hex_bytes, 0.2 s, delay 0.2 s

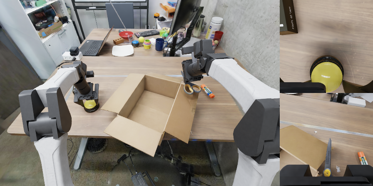R 238 456 509, -5 72 69, 99 -6 13, 19. L -288 577 455, -4 97 25, 99 1 13, 73. Camera 616, -1 73 68, 100 1 0

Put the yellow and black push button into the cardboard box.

7F46AF7D884F8097C4FFF800800800800800800044
